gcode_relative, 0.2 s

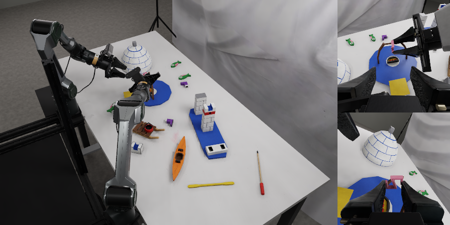R 377 269 111, 49 82 -29, 81 -32 49, 29. L 287 326 144, 76 -42 -49, -48 -88 0, 63. Camera -127 -825 1009, 36 63 -69, 86 -50 0

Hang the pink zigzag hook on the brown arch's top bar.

T1 G91 G1 X0.5 Y0.0 Z-0.4 A0.0 B0.0 C0.0 S18.8
T2 G91 G1 X0.0 Y0.0 Z0.0 A0.0 B0.0 C0.0 S63.7
